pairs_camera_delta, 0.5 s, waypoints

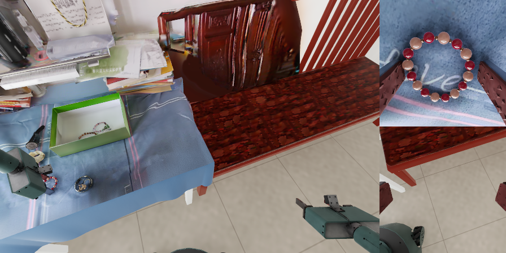R 406 248 591, -3 -6 100, 100 0 3, 86. L -504 204 638, 0 58 81, 64 62 -44, 59. Base. Camera 653, 0 -58 -81

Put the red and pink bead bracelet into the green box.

R: position x=+0 y=+0 z=+0 | L: position x=+0 y=+0 z=+0 rotation rx=+0.0 ry=-0.1 rz=-0.1 grip=-59
